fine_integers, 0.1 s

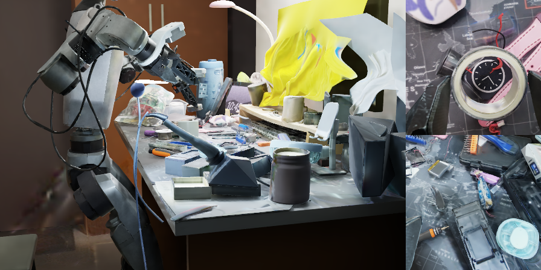R 165 -289 199, 75 30 -59, 35 -94 -2, 82. L 304 231 81, 48 -9 -87, -13 -99 3, 49. Camera -53 -1341 273, 23 96 -18, 97 -24 -1
16474,-28853,19869,-26049,-4540,-13247,8220,30395,23113,8110,29761,-1905,7791,4906

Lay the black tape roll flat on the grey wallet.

16468,-28858,19876,-26055,-4543,-13248,8220,29868,29775,8666,31532,2678,8578,770
